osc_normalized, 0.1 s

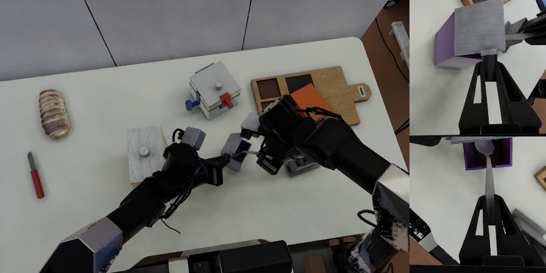R 274 -103 146, 19 31 -93, 75 -66 -6, 11. L 274 -11 136, 37 -76 -54, -48 -65 59, 15. Camera 71 65 922, 32 -5 -95, -15 -99 0

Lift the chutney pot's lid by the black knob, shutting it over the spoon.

[0.004, 0.006, -0.019, -0.006, 0.009, 0.006, 1.00, 0.000, 0.000, 0.000, 0.000, 0.000, 0.000, 1.00]
